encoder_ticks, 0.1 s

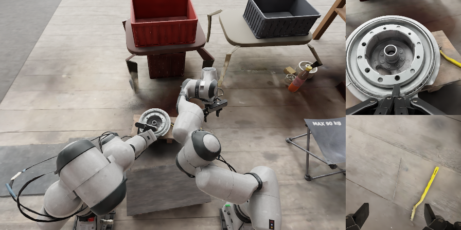R joints -101 -67 98 -105 53 89 132, 510 -272 152, -32 -18 -93, -45 89 -2, 89. L joints 68 -27 -113 -165 2 212 -41, 401 106 137, 64 -21 -74, -30 -95 1, 0. Camera -137 -19 1177, 55 0 -84, 1 -100 1
896,1285,3162,850,2649,3064,3553,89,2824,1738,764,170,2072,4460,1586,0

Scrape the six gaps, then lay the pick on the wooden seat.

809,1250,3189,887,2666,2993,3632,89,2822,1734,763,169,2068,4455,1584,0
